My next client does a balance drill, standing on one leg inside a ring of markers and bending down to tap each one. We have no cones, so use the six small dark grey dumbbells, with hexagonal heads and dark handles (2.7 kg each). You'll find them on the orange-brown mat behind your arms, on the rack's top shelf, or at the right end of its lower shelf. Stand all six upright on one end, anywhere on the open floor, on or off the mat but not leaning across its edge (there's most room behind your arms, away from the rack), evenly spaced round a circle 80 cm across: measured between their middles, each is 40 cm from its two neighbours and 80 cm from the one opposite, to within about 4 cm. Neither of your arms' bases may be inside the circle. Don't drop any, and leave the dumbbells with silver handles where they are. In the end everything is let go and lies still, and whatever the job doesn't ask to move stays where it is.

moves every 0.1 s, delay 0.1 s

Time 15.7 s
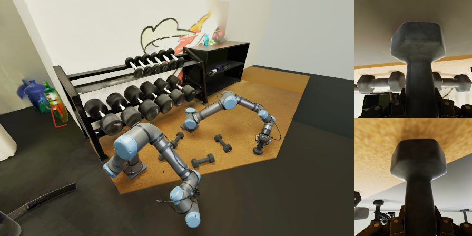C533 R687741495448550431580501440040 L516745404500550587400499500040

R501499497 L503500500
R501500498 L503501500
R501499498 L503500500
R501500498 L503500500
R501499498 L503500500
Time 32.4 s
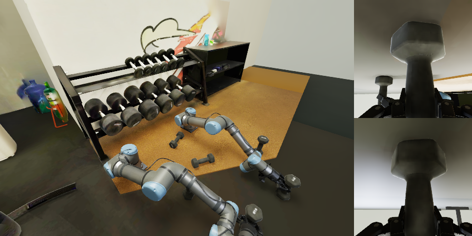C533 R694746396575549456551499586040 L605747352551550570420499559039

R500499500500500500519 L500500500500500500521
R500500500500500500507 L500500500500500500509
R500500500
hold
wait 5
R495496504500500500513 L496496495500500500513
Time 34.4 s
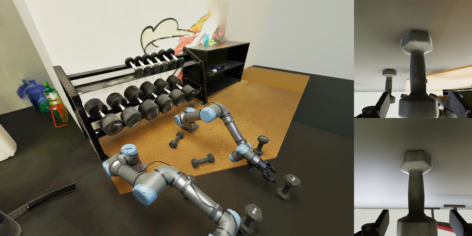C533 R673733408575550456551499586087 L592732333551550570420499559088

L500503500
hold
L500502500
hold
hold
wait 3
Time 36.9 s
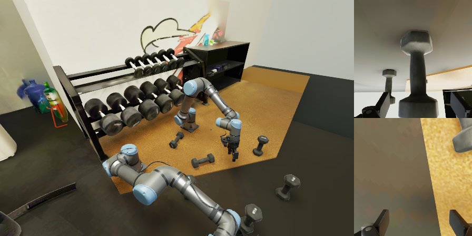C533 R601730452497598482493517598087 L591733333551550570420499559088

R432509539505487527500
R432514538504488526500
R441521531503490523500
R449525525501493520500
R469521514500496513500
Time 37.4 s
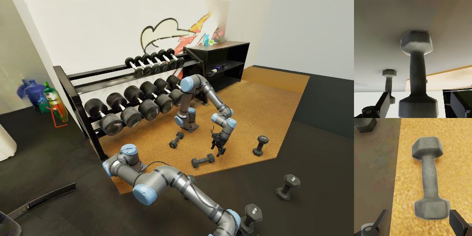C533 R572735469461591484470504595087 L591733333551550570420499559088

R482514508500498508500
R495506502
R497504502
R499502502
R499502502
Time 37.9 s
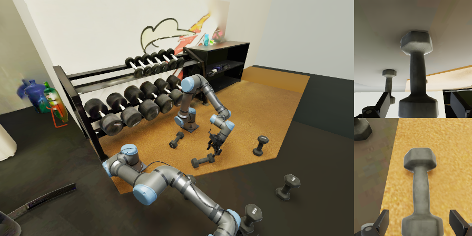C533 R566739472453587483467501595087 L591733333551550570420499559088

R499502501
hold
hold
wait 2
R494509499
R488517499
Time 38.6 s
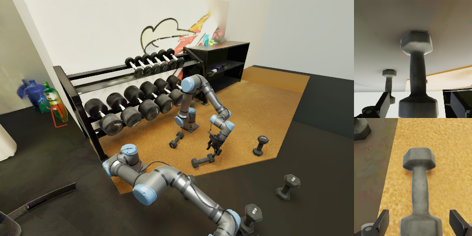C533 R565740472453587483467500594087 L591733333551550570420499559088

R479531498500500500493
R476537497500500500493
R476539495500500500481
R480536494500501500488
R485527495500501500477
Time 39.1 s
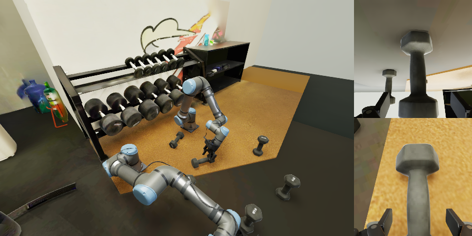C533 R556755471453587483467501594073 L591733333551550570420499559088

R488521496500500500488
R493511497500500500478
R496508498500500500490
R499503499500500500460
R500501499500500500460
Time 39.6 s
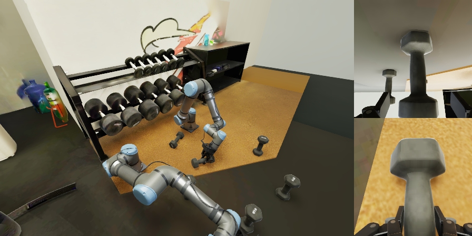C533 R552762469453587484468500595045 L591733333551550570420499559088

R499500500500500500460
R500498501500500500460
R501498499499500500460
R500500500500500500460
R500500500
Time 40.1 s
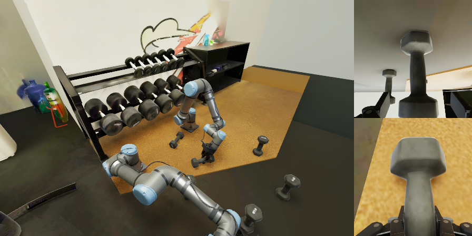C533 R552762470453587484468500595040 L591733333551550570420499559088

hold
R500499501
R501498501
R501497501
R501498499
R501498498
R501498498
R501498498
R501498498
R501498498
R501498498
R501498498
R501498498
R501498498
R501498498
R501498499
hold
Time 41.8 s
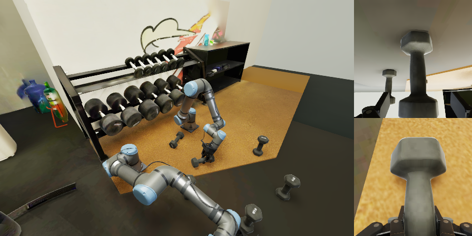C533 R552762470453587484467500595040 L591733333551550570420499559088

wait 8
R500494499
R501489499
R502479499
R502472498
R509463508505496498490
R515459518511493497490
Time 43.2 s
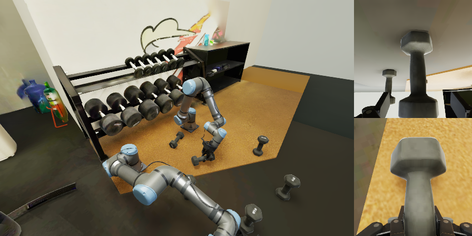C533 R552755471453587485467499594040 L591733333551550570420499559088

R530459540521487491490
R538463553527484487490
R547469567533480481490
R548472568533480479490
R548475572533481476490
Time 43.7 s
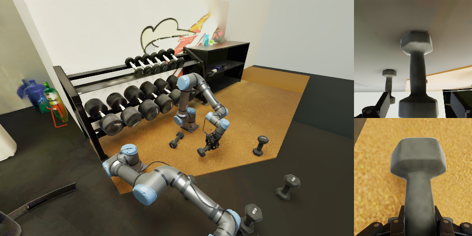C533 R565740489467594507447475581040 L591733333551550570420499559088

R548475572533482474490
R547476573533483472490
R548476573532483471490
R546481574532485470490
R546487575532486469490
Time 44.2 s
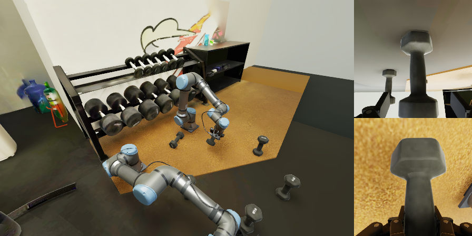C533 R589728526500583556413473541040 L591733333551550570420499559088

R540506568529490471490
R535520560526492473490
R520531539517496483490
R513531523510498490490
R504524508503500497490
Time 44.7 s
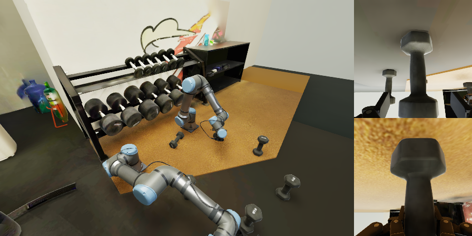C533 R604735552517552584402498522040 L591733333551550570420499559088

R502517505
R501507501
R501503501
hold
R501498500
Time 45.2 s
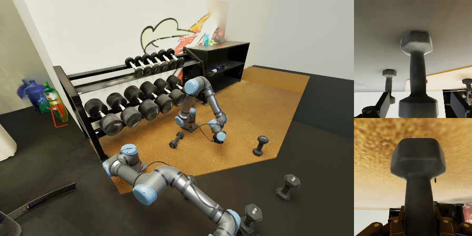C533 R604741553518550585402499521040 L591733333551550570420499559088

R501498501
R501498501
R502498501
R502498500
R502499500
R502500500
R502501500
R502502501
R502502501
R502502501
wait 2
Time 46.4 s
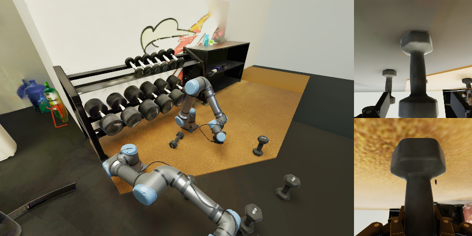C533 R604742553518550585402500521040 L591733333551550570420499559088

R502500501
R502501501
R502502501
R501502501
R501502501
R501501501
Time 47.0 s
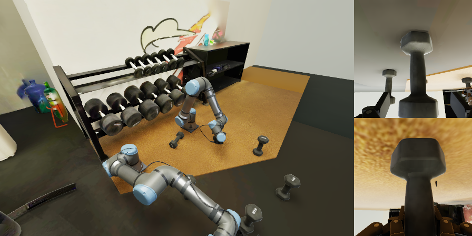C533 R605743553518550585402500521040 L591733333551550570420499559088

R501501501
R501502501
R501503501
R500500500
R500500500500500500490
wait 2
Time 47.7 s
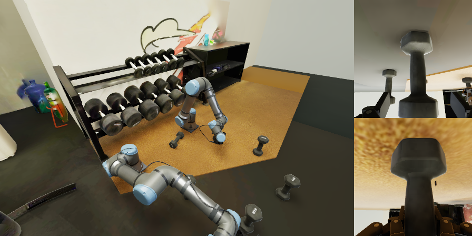C533 R604743553518550585402499521040 L591733333551550570420499559088

R503500500
R503500500
R503500500500500500526
R503500500500500499526
R503500500500500499526
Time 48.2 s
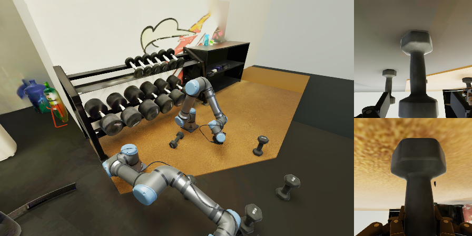C533 R604743553518550585402499521043 L591733333551550570420499559088

R500500500500500500519
R500500500500500500507
hold
hold
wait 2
R499496493500500500513
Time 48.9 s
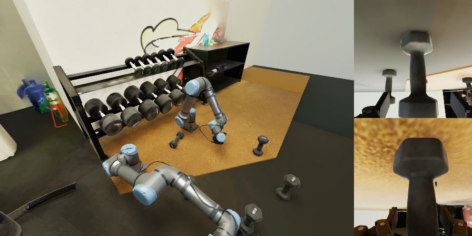C533 R605743553518550584402500521066 L591733333551550570420499559088

R497492487500500500513
R494483472500500500521
R491478462500500500509
R491473454500500500508
R490474455
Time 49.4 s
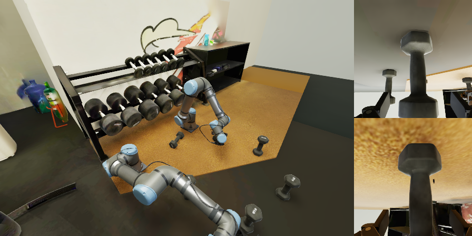C533 R602737542518550584402500521087 L591733333551550570420499559088

R492479465
R494486475
R497494489
R499498495
hold
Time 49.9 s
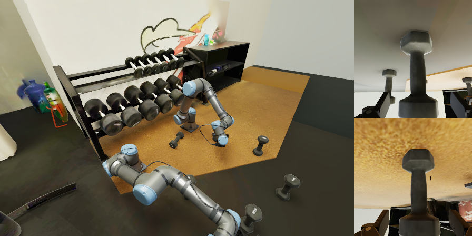C533 R600730529518550584402500521087 L591733333551550570420499559088

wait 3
R497500499500501502500
R495500498500503504500
R486499494500509514500
R478499490501514522500
R468499488501519531500
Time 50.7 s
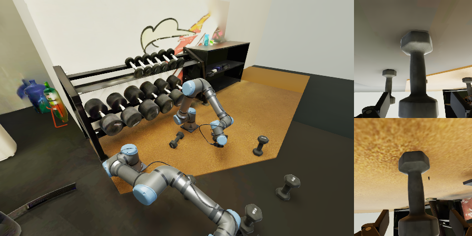C533 R597730528518552584404489527087 L591733333551550570420499559088

R463500489502521535500
R460500491502523538500
R459500492502523538500
R458500495501523537500
R457500496501523537500
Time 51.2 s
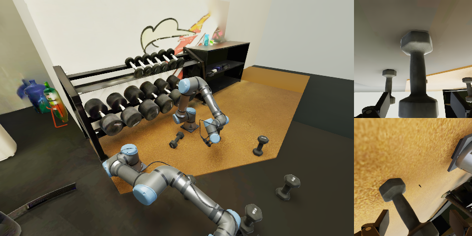C533 R579730523514559580440441554087 L591733333551550570420499559088

R457500497500524537500
R457499498500524537500
R457499499500524537500
R456500499500524537500
R456501500499524536500
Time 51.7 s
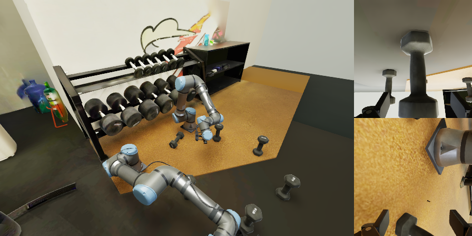C533 R559730522507565576506424564087 L591733333551550570420499559088

R456500501498525536500
R456500502497525536500
R456501501497526536500
R455502502496526535500
R455502502495527535500
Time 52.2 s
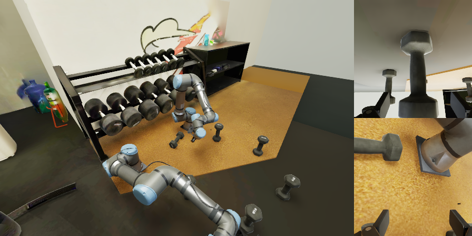C533 R539730522498568573569448551087 L591733333551550570420499559088

R454502503494528534500
R455503502494528533500
R454505503493530531500
R454507503492531530500
R453511504490533526500
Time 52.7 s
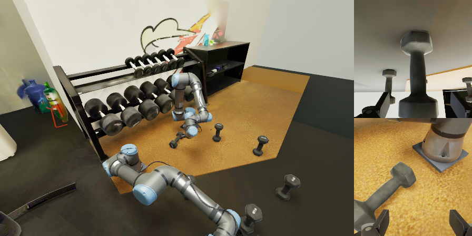C533 R518732524493572569599498512087 L591733333551550570420499559088

R452513503488534524500
R457516503488533518500
R462516503488530513500
R477512502492520506500
R487507502495511503500
